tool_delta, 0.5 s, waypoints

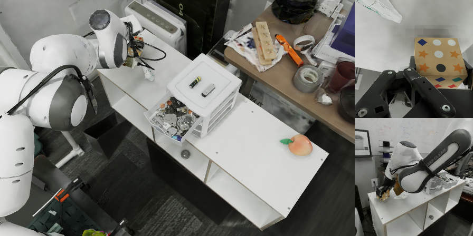R -179 981 848, 16 88 45, -94 0 33, 59. Camera 1333, 0 89 46, 100 0 0

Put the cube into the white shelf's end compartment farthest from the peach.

R561492418494509498460
